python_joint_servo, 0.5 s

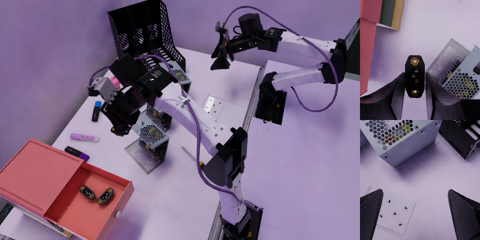R joints -9 40 35 -21 -24 -3, 266 -277 188, 87 28 -40, 24 -96 -13, 82. L joints -20 107 123 -69 -23 -18, 426 214 281, 65 19 -74, 16 -98 -12, 24. Camera 84 595 942, 21 -57 -80, -94 -35 0
right.servo_j([-0.159, 0.707, 0.618, -0.370, -0.425, -0.051])
right.gripper.move(0.082)
left.servo_j([-0.345, 1.875, 2.145, -1.201, -0.405, -0.319])
left.gripper.move(0.024)

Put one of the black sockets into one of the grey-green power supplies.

left.servo_j([-0.530, 1.799, 1.774, -0.652, -0.252, 0.047])
left.gripper.move(0.017)
